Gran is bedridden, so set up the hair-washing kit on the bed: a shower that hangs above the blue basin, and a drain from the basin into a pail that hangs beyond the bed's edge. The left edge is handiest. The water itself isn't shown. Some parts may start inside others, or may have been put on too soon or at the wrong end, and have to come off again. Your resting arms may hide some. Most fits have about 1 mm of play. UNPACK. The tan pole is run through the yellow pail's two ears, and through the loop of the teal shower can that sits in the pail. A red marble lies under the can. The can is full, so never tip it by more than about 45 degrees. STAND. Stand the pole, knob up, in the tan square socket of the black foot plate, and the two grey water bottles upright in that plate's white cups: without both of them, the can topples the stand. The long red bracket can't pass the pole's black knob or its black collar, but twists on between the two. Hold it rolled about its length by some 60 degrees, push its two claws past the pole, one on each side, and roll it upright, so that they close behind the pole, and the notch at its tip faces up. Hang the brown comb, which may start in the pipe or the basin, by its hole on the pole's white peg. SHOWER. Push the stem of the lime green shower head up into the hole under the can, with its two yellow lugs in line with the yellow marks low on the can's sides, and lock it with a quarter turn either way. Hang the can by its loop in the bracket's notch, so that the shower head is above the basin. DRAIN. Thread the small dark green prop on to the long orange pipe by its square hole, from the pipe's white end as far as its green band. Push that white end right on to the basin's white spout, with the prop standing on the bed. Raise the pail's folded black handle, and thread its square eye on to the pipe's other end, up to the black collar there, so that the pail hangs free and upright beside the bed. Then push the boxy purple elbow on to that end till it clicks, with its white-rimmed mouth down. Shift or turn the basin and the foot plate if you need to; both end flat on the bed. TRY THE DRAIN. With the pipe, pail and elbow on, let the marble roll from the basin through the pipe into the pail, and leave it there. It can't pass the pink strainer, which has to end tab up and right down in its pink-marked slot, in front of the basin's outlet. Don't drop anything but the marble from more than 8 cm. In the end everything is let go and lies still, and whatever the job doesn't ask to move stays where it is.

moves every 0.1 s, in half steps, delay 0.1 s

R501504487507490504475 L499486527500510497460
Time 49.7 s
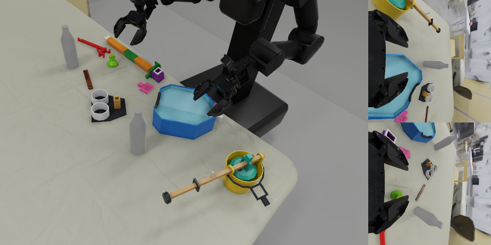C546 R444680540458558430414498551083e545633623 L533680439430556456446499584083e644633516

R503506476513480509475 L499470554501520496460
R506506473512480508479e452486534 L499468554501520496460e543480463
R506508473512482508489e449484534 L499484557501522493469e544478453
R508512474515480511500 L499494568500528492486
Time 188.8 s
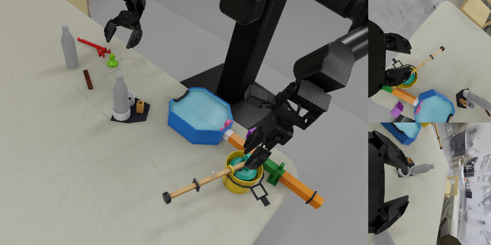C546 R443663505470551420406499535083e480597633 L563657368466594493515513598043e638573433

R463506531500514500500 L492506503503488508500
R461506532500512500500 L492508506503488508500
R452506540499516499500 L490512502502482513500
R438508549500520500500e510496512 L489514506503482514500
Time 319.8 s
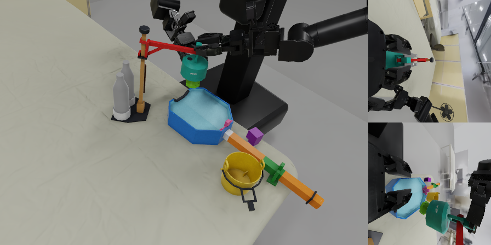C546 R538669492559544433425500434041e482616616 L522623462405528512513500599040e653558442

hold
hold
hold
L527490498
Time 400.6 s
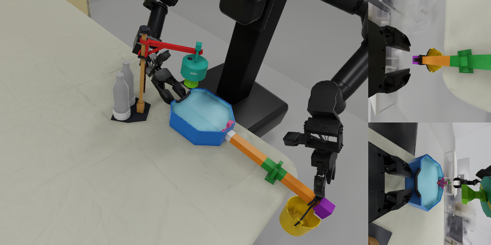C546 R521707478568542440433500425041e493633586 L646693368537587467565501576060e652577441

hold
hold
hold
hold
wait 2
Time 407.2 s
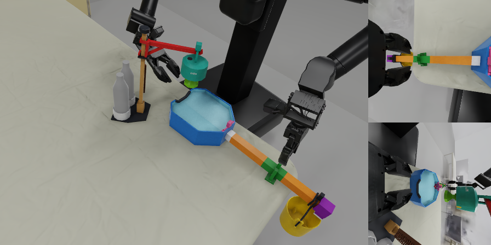C546 R512690496568543440434500425041e483622608 L614689396512599490565500576043e652564441

L463492525506500508500
R501496499 L452490537507500512500
L441490546510502515500
L443490546510500512500
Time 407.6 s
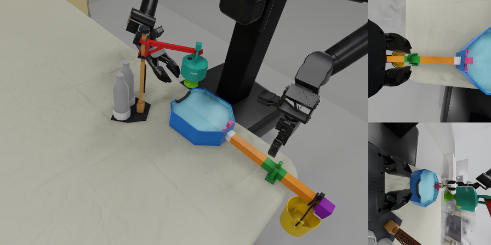C546 R512689496568542440434500425041e483622608 L606687404504600496565500576043e652563441

L442490544510500512500
L439490547512500514500
L463494528507500510500
L460494528507502510500
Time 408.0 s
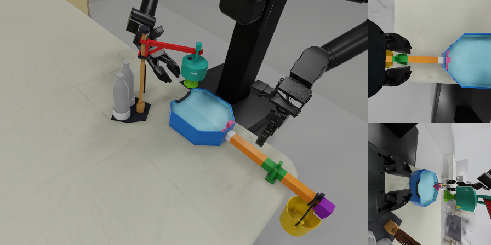C546 R512689496568542440434500425041e483622608 L595685413496600504565499576043e652563441

L450492538510500512500
L441490549510500515500
L441490546510500515500
L439490547512502514500
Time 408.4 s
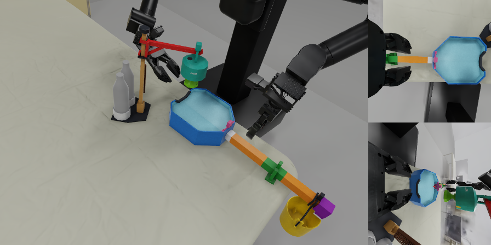C546 R512689496568542440434500425041e483622608 L586684421488599511565500576043e652565441

L443492543510502512500
L457494531507500510500
L467494524506500508500
L470494521504500507500
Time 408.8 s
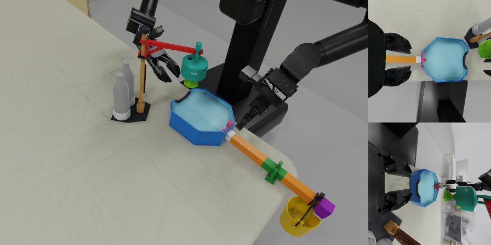C546 R512689496568542440434500425041e483622608 L577683429481597518566499575043e652568441

L472494521504500507500
L476496516504500507500
L481496512503500506500
L482498510
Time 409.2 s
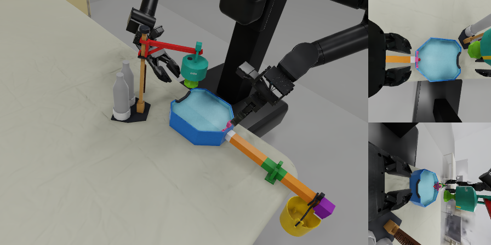C546 R512689496568542440434500425041e483621608 L573682433477595521566499575043e652569440

L483498509502500504500
L483496509
L485498508503500503500
L486498509
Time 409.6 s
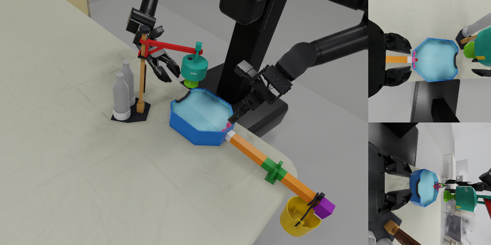C546 R512689496568542440434500425041e483621608 L570681435475594522566499575043e652570440

L492498503
L496498499
L496500499
L496500499
L496500499
hold
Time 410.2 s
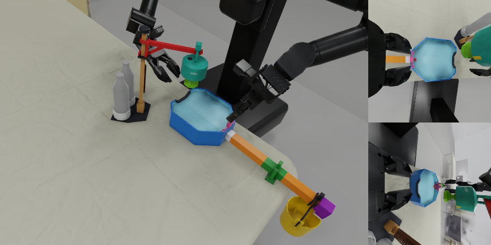C546 R512689496568542440434500425041e483621608 L569681436475594523566499575043e651571440

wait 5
L497516500499498501500
L493530502
L499528507
L502524507
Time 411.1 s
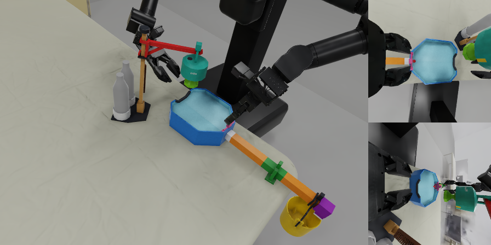C546 R512689496568542440434500425041e483621608 L567684435474594522566501576043e651574440

L502524504
L500524506
L500516506
L502514504
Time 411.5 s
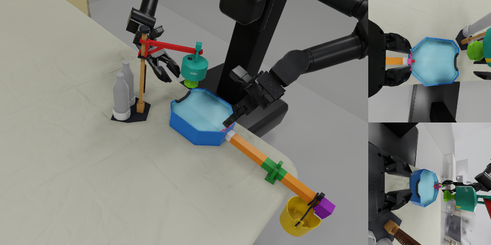C546 R512689496568542440434500425041e483621608 L567688436474594522565501576043e650578440

L504516504
L504520504
L504518504
L503512506501500501460
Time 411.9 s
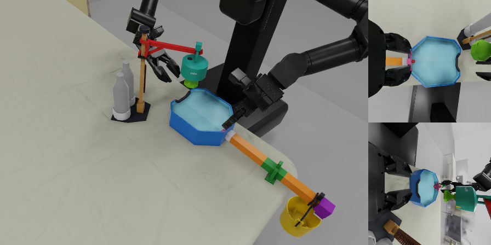C546 R512689496568542440434500425041e483621608 L567691436474594522565501576043e650581441

L502506504500500500460
L504504504500500500466
L501502501500500500480
L501502501500500500479
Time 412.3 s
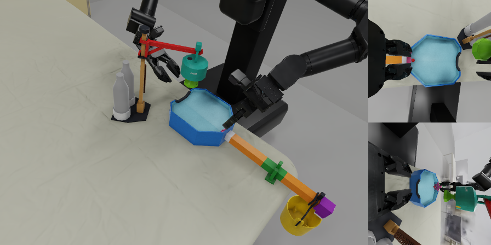C546 R512689496568542440434500425041e483621608 L567692436473594522565501576022e650581441

L503502500500500500479
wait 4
L501492501
L501484501
L501476499
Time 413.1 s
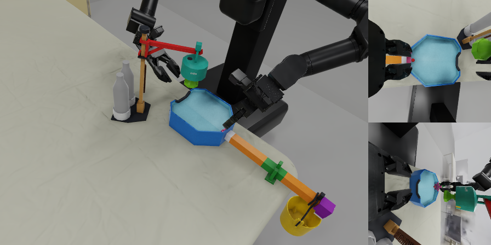C546 R512689496568542440434500425041e483621608 L567691436473594522565501576022e650580441

L500474497
L500474497
L499474499
L497484497
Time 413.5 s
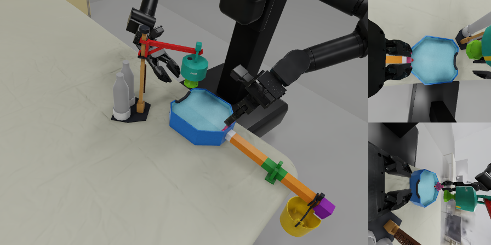C546 R512689496568542440434500425041e483621608 L567687437473594523565500576022e651577440

L497492497
L499496499
L499496499
L499496499
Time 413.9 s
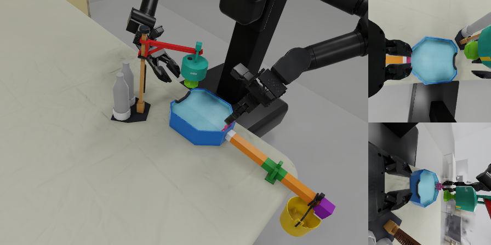C546 R512689496568542440434500425041e483621608 L567686436473594522565501576022e651576440

L499496499
L499496499
hold
hold
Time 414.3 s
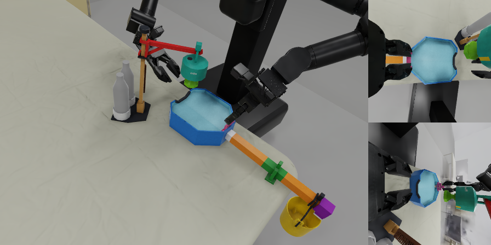C546 R512689496568542440434500425041e483621608 L567685436473594522565501576022e651575440

hold
hold
hold
hold
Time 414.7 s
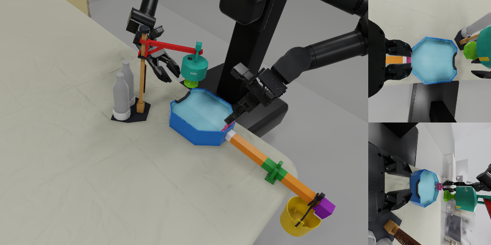C546 R512689496568542440434500425041e483621608 L567685436473594522565501576022e651575440

hold
hold
hold
hold
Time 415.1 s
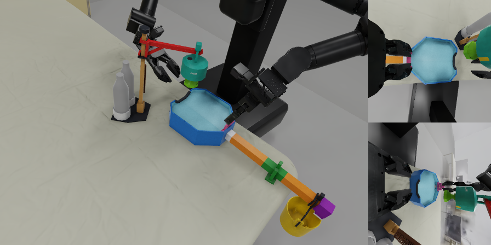C546 R512689496568542440434500425041e483621608 L567685436473594522565501576022e651575440

hold
hold
hold
hold
